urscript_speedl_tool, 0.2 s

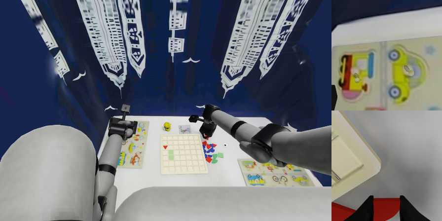R 225 691 483, 0 100 0, 55 0 84, 22. L -224 634 517, -16 69 71, 97 24 -2, 89. Base. Camera 703, 0 71 70, 100 0 0

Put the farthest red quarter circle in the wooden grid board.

speedl(in_tool([0.000, 0.000, 0.000, 0.00, -0.02, 0.00]), a=5) # right
rq_move(204) # right
speedl(in_tool([0.000, 0.000, 0.000, 0.00, 0.00, 0.00]), a=5) # left
rq_move(2) # left
set_base([0.000, 0.000, 0.00])
